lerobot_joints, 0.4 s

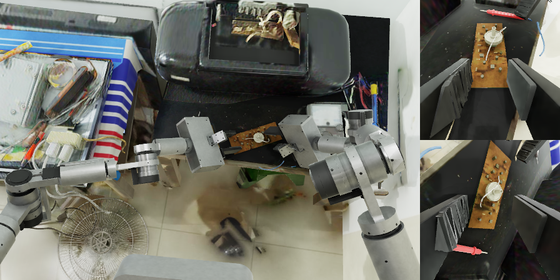R joints -115 -95 70 -92 108 -42 -28, 498 -178 60, 28 54 -80, 61 54 58, 49. L joints -3 71 -15 -67 -42 26 -16, 486 -59 38, 31 -72 -62, -92 -40 0, 39. Camera 131 -26 1155, 30 3 -95, 9 -100 0
{"right_j1.pos": -115.0, "right_j2.pos": -95.2, "right_j3.pos": 69.9, "right_j4.pos": -92.5, "right_j5.pos": 108.2, "right_j6.pos": -42.2, "right_j7.pos": -27.8, "right_grip.pos": 68, "left_j1.pos": -3.3, "left_j2.pos": 71.0, "left_j3.pos": -15.0, "left_j4.pos": -67.4, "left_j5.pos": -42.2, "left_j6.pos": 25.9, "left_j7.pos": -15.7, "left_grip.pos": 55}

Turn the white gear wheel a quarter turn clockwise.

{"right_j1.pos": -116.1, "right_j2.pos": -104.8, "right_j3.pos": 66.1, "right_j4.pos": -80.4, "right_j5.pos": 81.7, "right_j6.pos": -41.0, "right_j7.pos": -3.8, "right_grip.pos": 59, "left_j1.pos": -3.7, "left_j2.pos": 71.9, "left_j3.pos": -13.8, "left_j4.pos": -65.2, "left_j5.pos": -44.1, "left_j6.pos": 24.1, "left_j7.pos": -14.2, "left_grip.pos": 17}
